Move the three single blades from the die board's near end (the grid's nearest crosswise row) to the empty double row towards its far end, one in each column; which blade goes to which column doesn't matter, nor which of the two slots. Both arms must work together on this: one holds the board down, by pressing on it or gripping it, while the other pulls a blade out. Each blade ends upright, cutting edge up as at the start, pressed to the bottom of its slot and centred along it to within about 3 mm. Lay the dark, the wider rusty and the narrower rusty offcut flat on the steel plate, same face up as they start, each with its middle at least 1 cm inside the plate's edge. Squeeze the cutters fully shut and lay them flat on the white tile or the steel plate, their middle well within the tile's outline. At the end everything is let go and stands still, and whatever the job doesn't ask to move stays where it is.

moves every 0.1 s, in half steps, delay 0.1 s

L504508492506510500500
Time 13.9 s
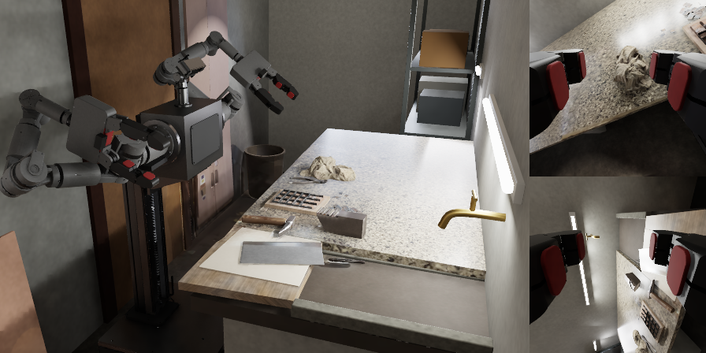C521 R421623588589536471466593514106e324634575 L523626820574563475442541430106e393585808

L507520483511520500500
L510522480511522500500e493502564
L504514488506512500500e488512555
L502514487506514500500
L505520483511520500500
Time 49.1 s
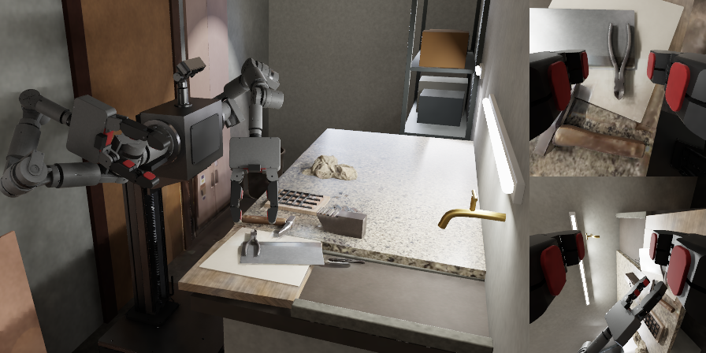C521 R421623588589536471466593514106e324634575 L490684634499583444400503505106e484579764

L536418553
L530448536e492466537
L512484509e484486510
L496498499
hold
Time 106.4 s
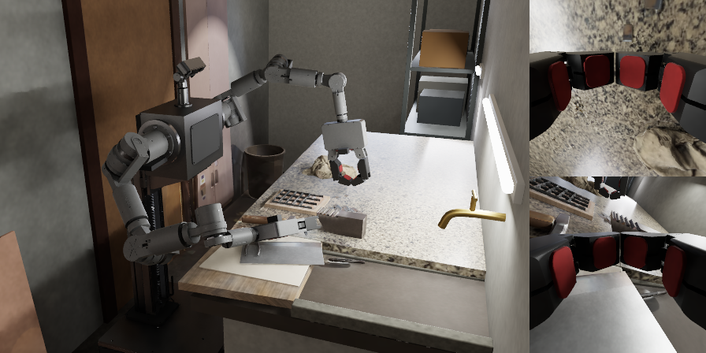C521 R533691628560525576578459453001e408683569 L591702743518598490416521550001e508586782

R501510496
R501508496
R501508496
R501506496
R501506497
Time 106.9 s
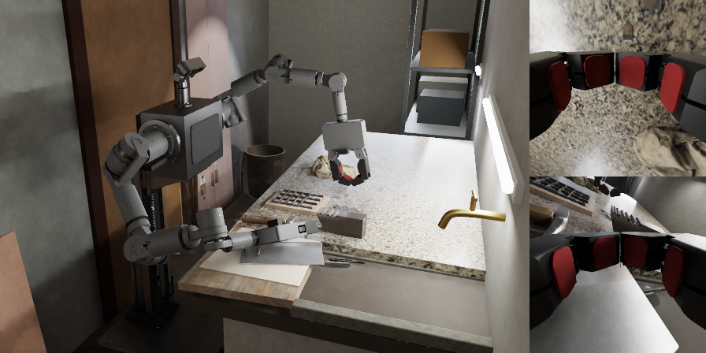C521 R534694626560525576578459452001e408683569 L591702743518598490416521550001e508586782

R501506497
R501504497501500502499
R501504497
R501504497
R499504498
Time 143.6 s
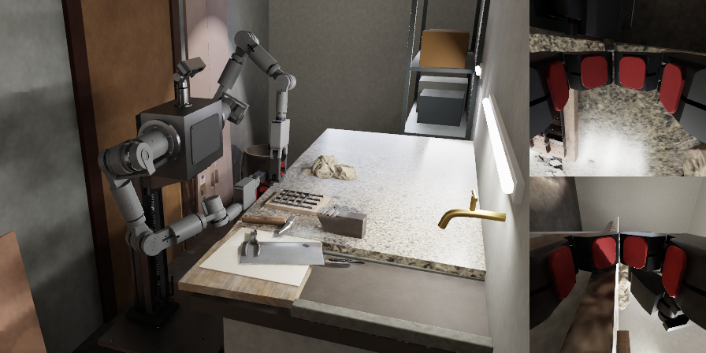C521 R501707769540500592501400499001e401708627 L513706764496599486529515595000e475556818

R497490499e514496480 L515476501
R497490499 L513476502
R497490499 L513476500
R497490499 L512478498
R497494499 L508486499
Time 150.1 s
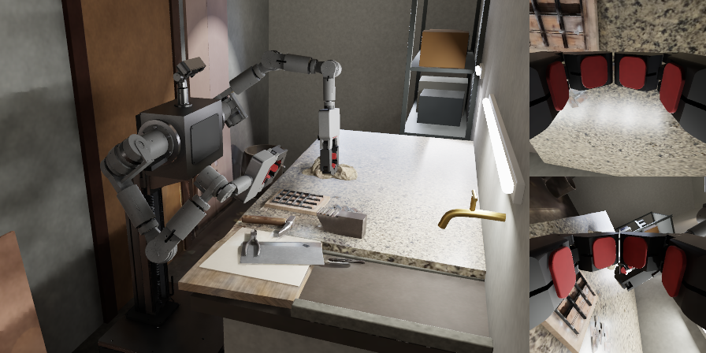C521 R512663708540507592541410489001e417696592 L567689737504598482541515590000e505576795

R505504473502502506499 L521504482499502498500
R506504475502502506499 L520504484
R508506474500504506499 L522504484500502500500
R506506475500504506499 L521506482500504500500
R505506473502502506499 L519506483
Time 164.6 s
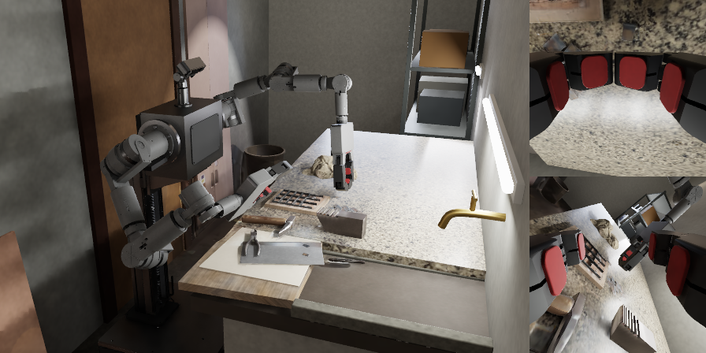C521 R509665669545508589557420479106e403692578 L580701724507598480546515588000e513596780

R491500529498498494500
R491502529498498494500
R490502527497498492500
R490502527497500492500
R492502526500500494500
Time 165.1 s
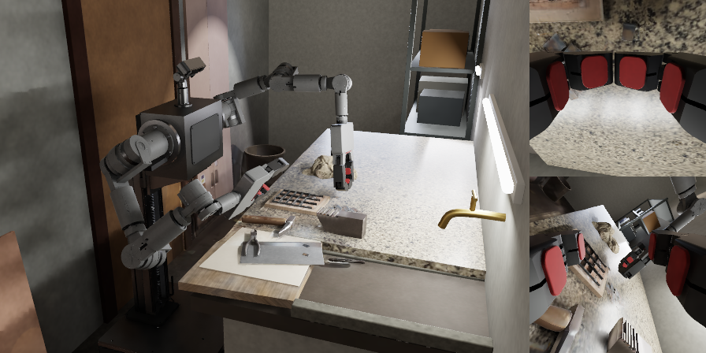C521 R507665677544508590552416482106e402695580 L580701724507598480546515588000e513596780

R492504526500498494500
R493504528497498492500
R491504529497500492500
R492504526497500492500
R492504526497498492500
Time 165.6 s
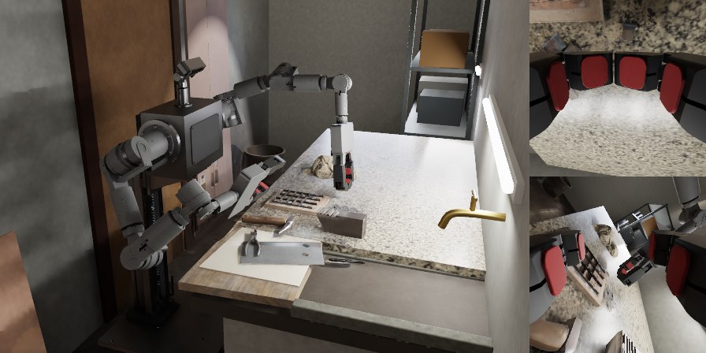C521 R504666684543506590546413484106e400697584 L580701724507598480546515588000e513596780

R492504526498498494500
R490504527498500494500
R491504529497500492500
R492504526499500492500
R492504526499500492500
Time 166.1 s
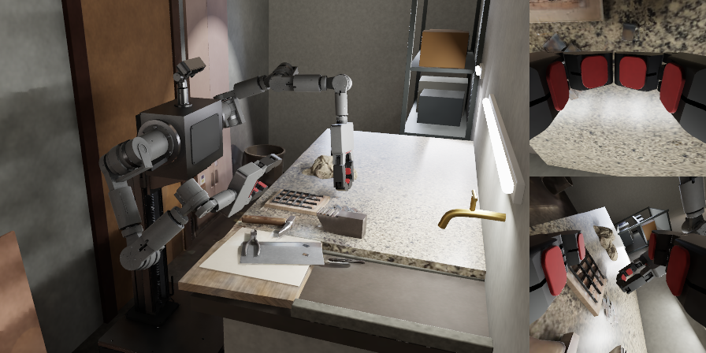C521 R502667691543505590540409486106e399700588 L580701724507598480546515588000e513596780

R493506528498498494500e494504506
R493506528498498494500e496504506
R492504526497500492500
R492504526497500492500
R492504526497498492500
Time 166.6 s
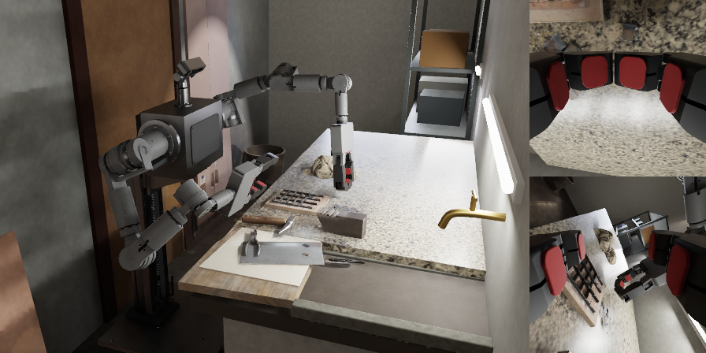C521 R500668698543504590535407488106e397702590 L580701724507598480546515588000e513596780

R492504526497498492500
R491504529498500494500
R491506529500500494500
R492504526499500492500
R492504526497500492500
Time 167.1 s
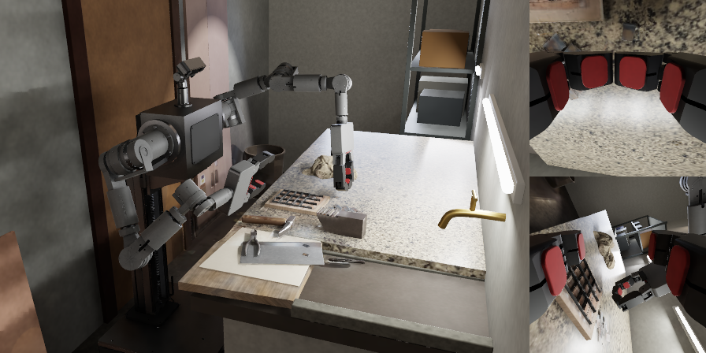C521 R498670705542503591529405490106e395704594 L580701724507598480546515588000e513596780

R492504526497500492500
R493504528497498492500
R492504526498498494500
R492504526498500494500
R492504526497500492500
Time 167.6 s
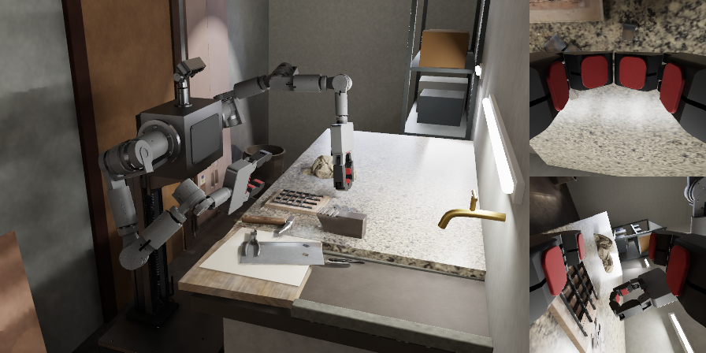C521 R496671712542502591523403492106e394705599 L580701724507598480546515588000e513596780

R492504526497498492500
R492504526499498492500e494510530
R492504526499500492500e490510533
R491506529498500494500
R491506529498500494500
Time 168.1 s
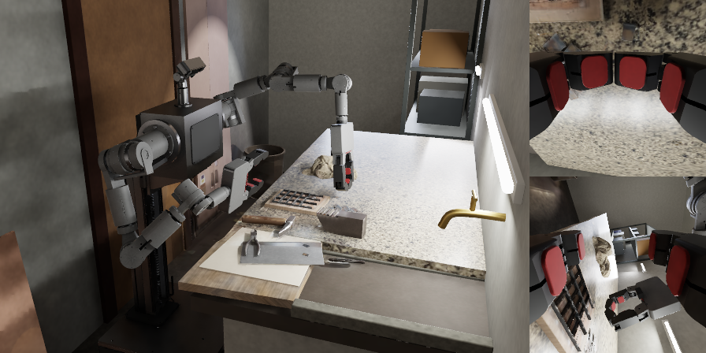C521 R494672719541501591516401494106e392707605 L580701724507598480546515588000e513596780

R492504526497500492500
R492504526497498492500
R492506526498498494500
R493506528498500494500e491506529
R493506528497500492500e488506532
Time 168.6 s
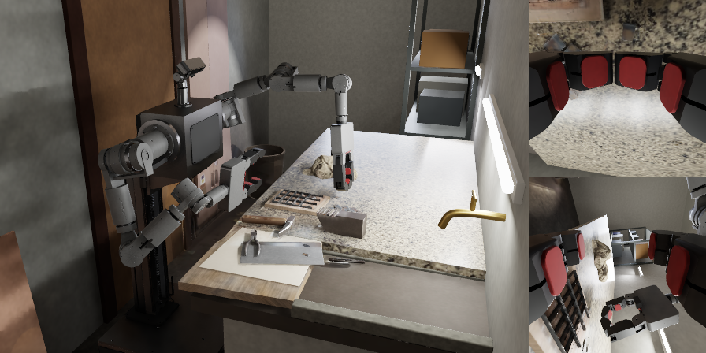C521 R492673726541501591510401496106e391708609 L580701724507598480546515588000e513596780

R492506526499498492500
R492506526500498494500
R493506528498500494500
R492506526497500492500
R495514523
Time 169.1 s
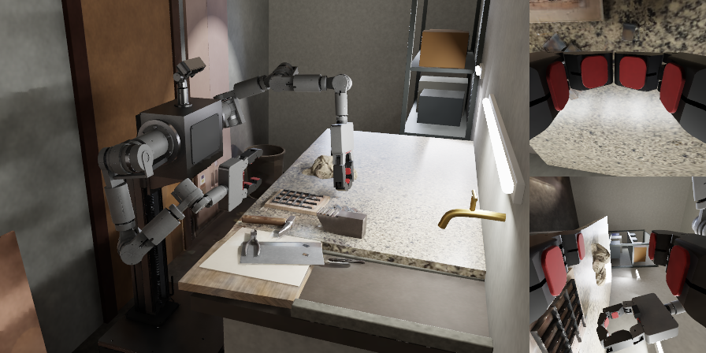C521 R490675733540500592503400498106e388709615 L580701724507598480546515588000e513596780

R498520520
R498522518499500498500
R498516513e489502523
R501518510e491502522
R501524510
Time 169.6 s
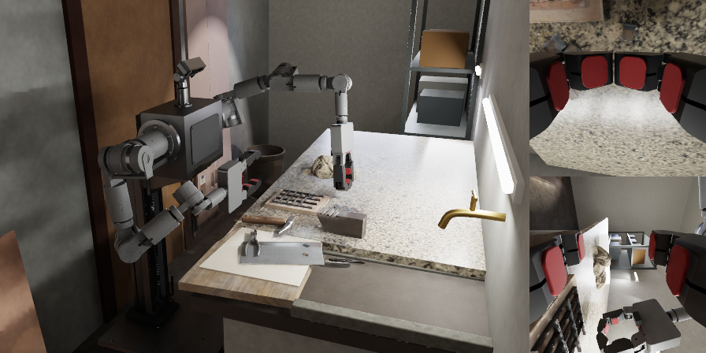C521 R489679738540499592500400499106e386710619 L580701724507598480546515588000e513596780

R501526510
R501526510
R501526510
R501526510
R501526510
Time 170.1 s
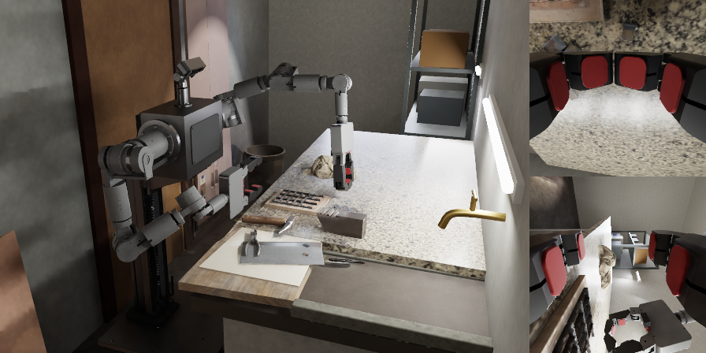C521 R490686740540500591500400499106e383710621 L580701724507598480546515588000e513596780

R501524510
R501524510e495500517
R501526510e493500517
R501524510
R503522508
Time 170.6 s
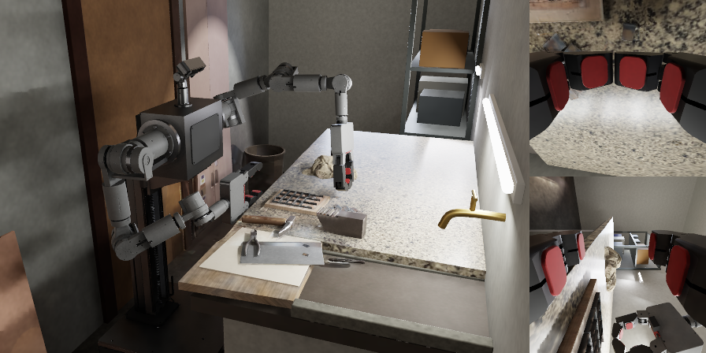C521 R490694743540500592500400500106e382710623 L580701724507598480546515588000e513596780

R503520508
R500516506
R500514506
R502514506
R502514506
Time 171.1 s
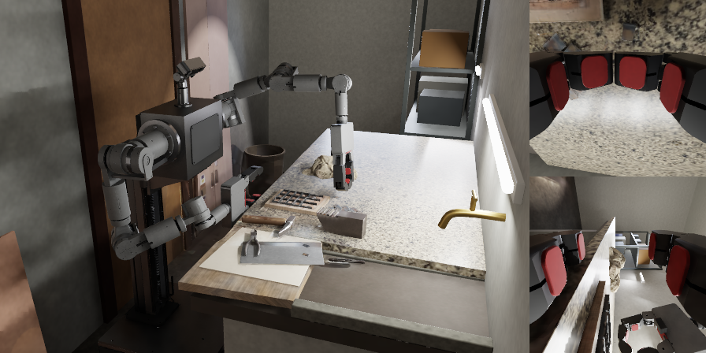C521 R491698744540500592500400500106e381710624 L580701724507598480546515588000e513596780

R501512504
R499510504
R499508504
R501508504
R501506502
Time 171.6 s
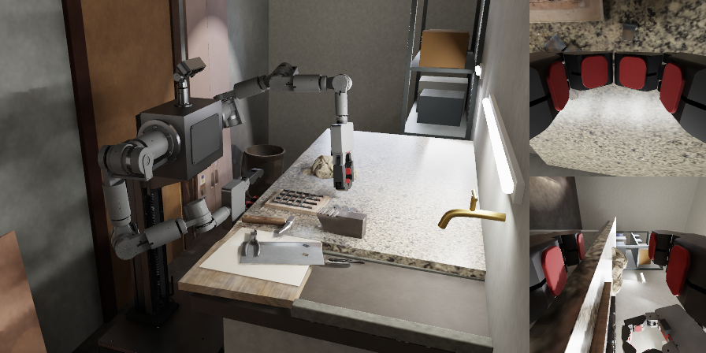C521 R491701745540500592500400500106e381710625 L580701724507598480546515588000e513596780

R501506502
R501504502
R501504502
R501506502
R499506503
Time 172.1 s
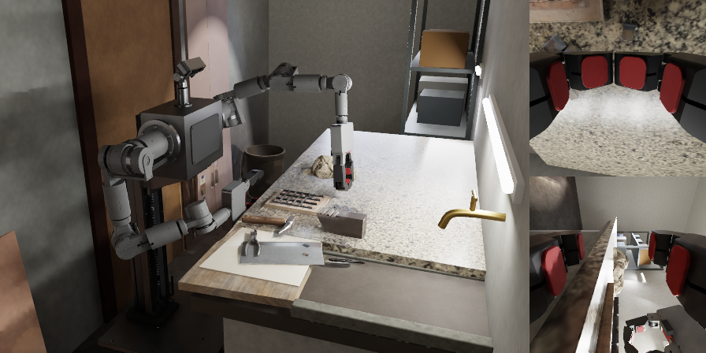C521 R492703746540500592500400500106e381710625 L580701724507598480546515588000e513596780

R501504502
R501504502
R501504502
R501504502
R501504502e505500490
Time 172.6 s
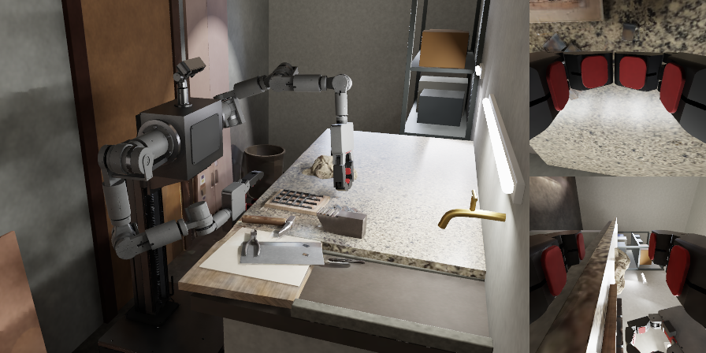C521 R492704746540500592500400499106e381710625 L580701724507598480546515588000e513596780

R501504502e505500490
R499506503
R501504502
hold
hold
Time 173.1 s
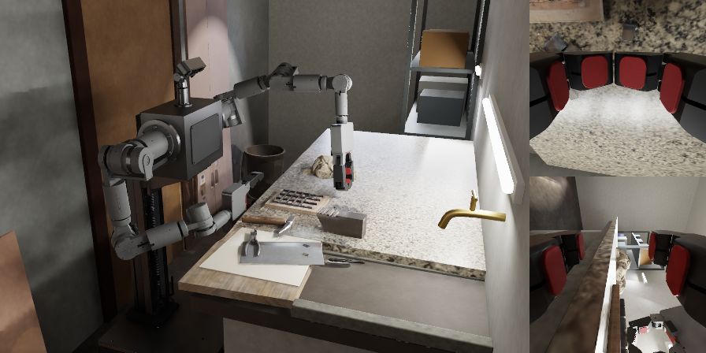C521 R492705747540500592501400499106e382710624 L580701724507598480546515588000e513596780

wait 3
L500502500
L500504500
L498504501
L498504501
L497504499
L497506499
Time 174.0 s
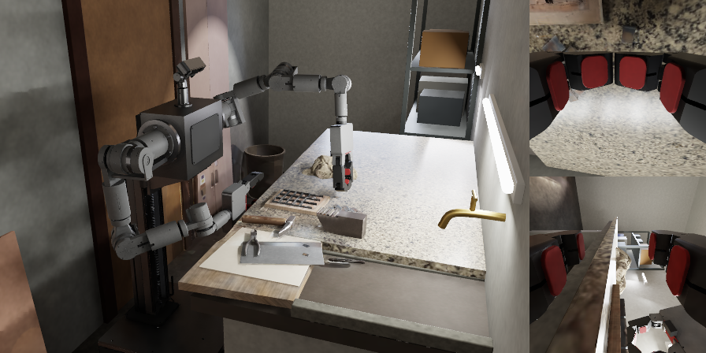C521 R492705747540500592501400499106e382710624 L580702724506598480546515588000e512595779

L498504501
L498502501
L498504501e504510499
L498504501501500502500e506512498
L497504499e508512499
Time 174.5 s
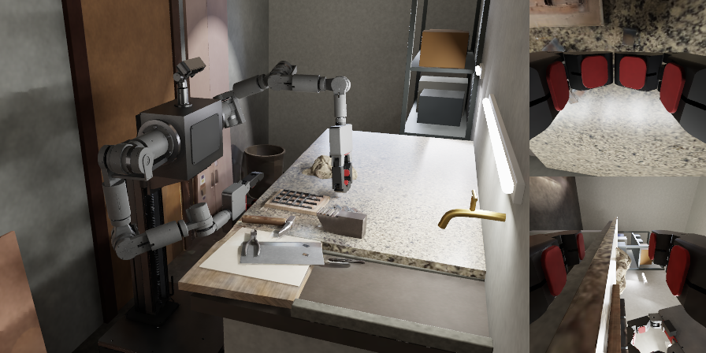C521 R492705747540500592501400499106e382710624 L579702724506598480546514588000e511594779

L497506499
L498506501
L498506501501498502500
L498504501
hold
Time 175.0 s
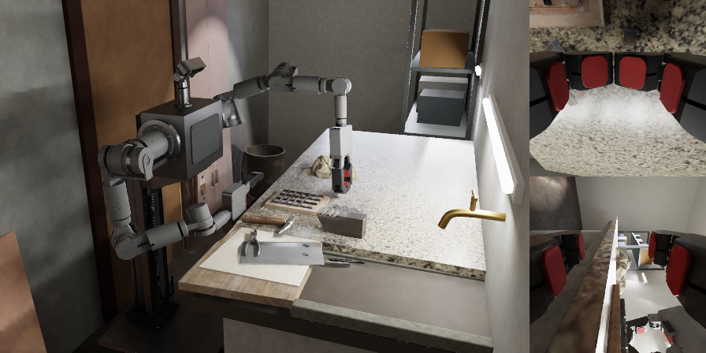C521 R492705747540500592501400499106e382710624 L579704723506598481546515588000e512596779

L498504501
L498506501
L498504501
L498504501
L498504501500498500500
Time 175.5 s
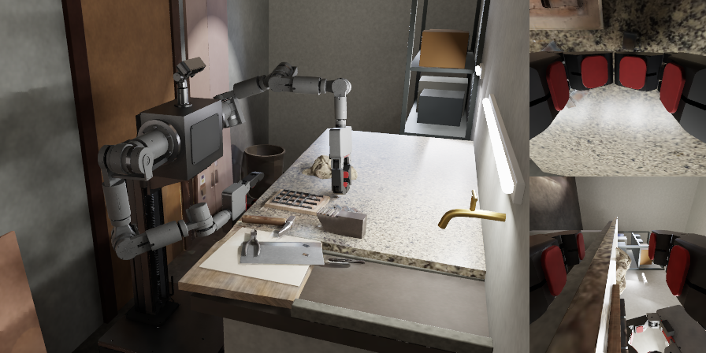C521 R492705747540500592501400499106e382710624 L578705724505598481545515588000e512596778

L497504499
L497504499e502510495
Le503510497
L499504498501500502500e506512500
L500504500e508512499
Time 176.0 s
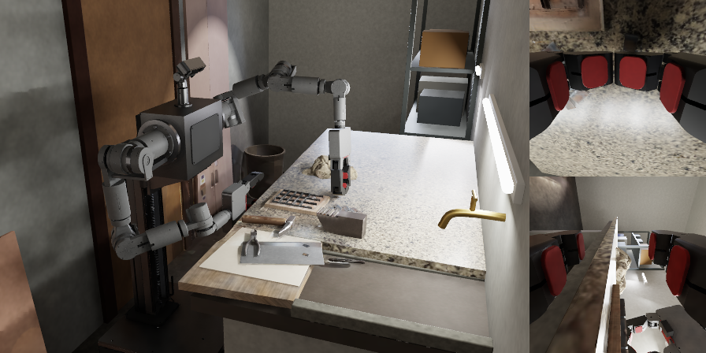C521 R492705747540500592501400499106e382710624 L578706723505598481545514588000e511595778

L498506501
L498506501
L498506501
L498504501500498500500
L498504501
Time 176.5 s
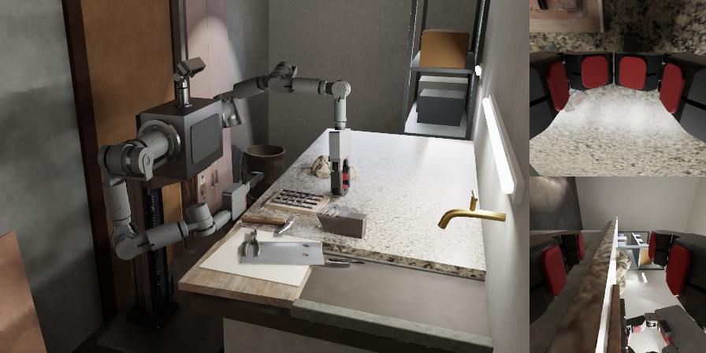C521 R492705747540500592501400499106e382710624 L577707724504598481544515589000e512596777

L498504501
L500506500
L500506500e506510500
L500504500
L499504498e507510502
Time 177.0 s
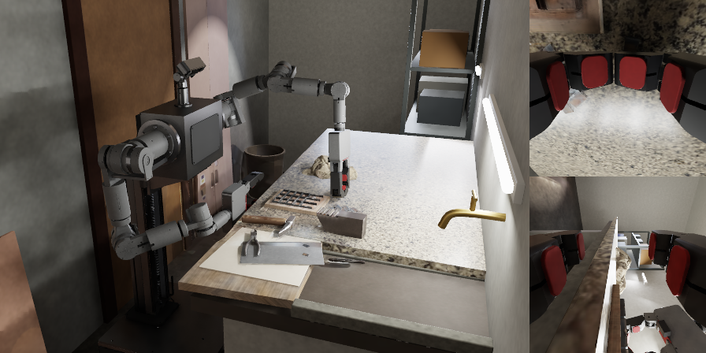C521 R492705747540500592501400499106e382710624 L577708724504598481543515589000e511595777

L500506500e506510500
L500506500e506510500
L500504500e507510502
L500504500e507510502
L500506500e506510500
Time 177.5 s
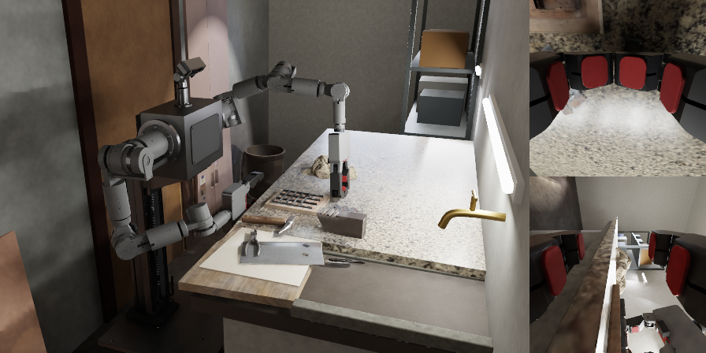C521 R492705747540500592501400499106e382710624 L577709724505598481543515589000e511595777

L501506502e506512500
L501504502e506510500
L500504500e507510502
L500504500e507510502
L500506500e506512500
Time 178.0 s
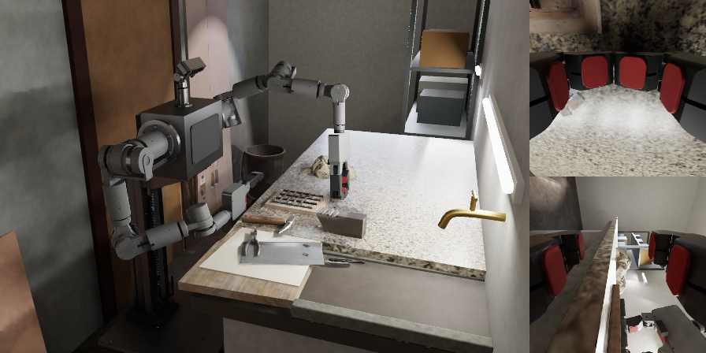C521 R492705747540500592501400499106e382710624 L577710724505598481543515589000e511596776

L500506500e506512500
L500500500
L500500500
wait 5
L500504500
hold
L502502512
L505500526
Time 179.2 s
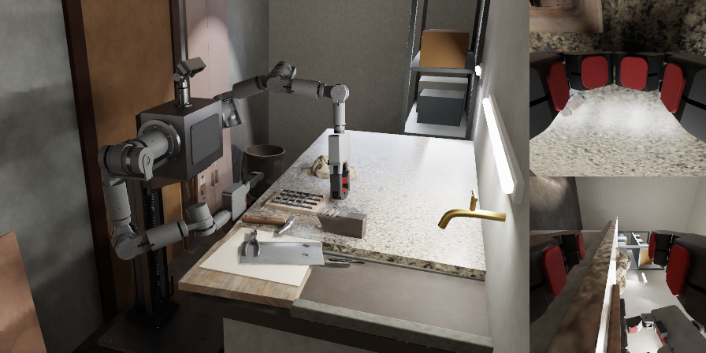C521 R492705747540500592501400499106e382710624 L577711723505598481543515589000e511596777

L504500530501500504500
L507500532e514508514
L506504530
L506502530501500502500
L506502530
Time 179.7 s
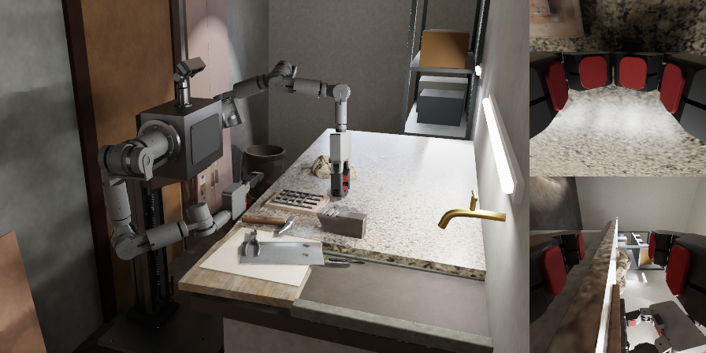C521 R492705747540500592501400499106e382710624 L578711730503598481543516589000e512595779

L506502530503500503500
L499502526
L490506527501498504500
L484500521
L476500515501496502500
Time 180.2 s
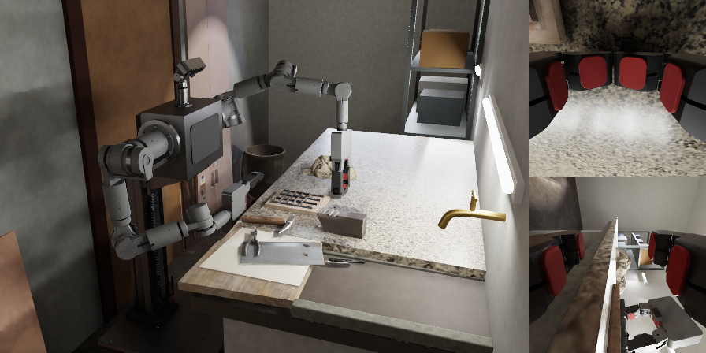C521 R492705747540500592501400499106e382710624 L578711737501598482543515589000e513595782

L475500513501496502500
L474500511501498504500
L474500511
L472500512503498503500
L472500512
